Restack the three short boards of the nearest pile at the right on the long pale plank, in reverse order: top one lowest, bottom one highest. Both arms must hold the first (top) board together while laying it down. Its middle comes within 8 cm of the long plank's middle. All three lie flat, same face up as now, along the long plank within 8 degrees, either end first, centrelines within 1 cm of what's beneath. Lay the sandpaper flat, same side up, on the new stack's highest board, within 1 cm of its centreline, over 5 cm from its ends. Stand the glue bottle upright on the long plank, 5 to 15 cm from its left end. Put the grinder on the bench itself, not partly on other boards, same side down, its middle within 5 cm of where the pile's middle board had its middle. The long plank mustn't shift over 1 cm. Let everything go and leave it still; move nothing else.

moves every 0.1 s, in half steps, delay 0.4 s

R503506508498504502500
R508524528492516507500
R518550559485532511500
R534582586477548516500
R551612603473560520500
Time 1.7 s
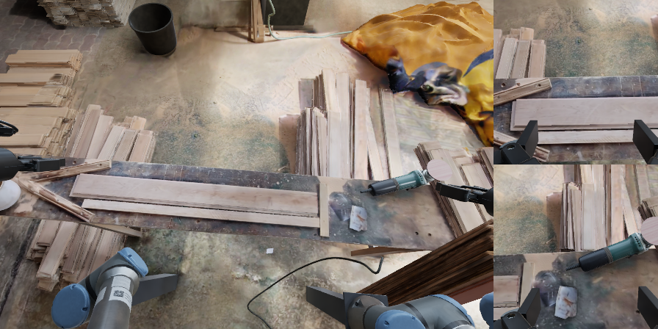C567 R631649299502586551600502492087 L361653316504589546600500491088

R569642608470570524500
R585668605468578524500
R598686592467580522500
R605696571469580520500
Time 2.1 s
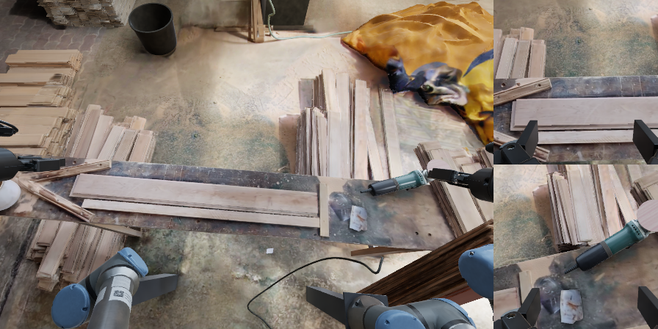C567 R635659310506591540595507470087 L361653316504589546600500491088

R603690547471574518500
R592672528475564516500
R573638513481550511500
R544590505488532507500
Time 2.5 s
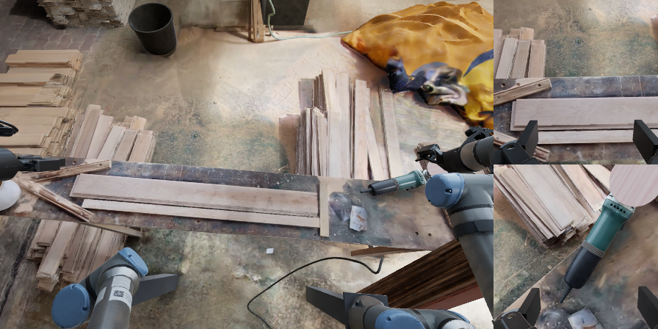C567 R653695329506599515563508423087 L361653316504589546600500491088

R520540501494514502500
R504510502
hold
hold
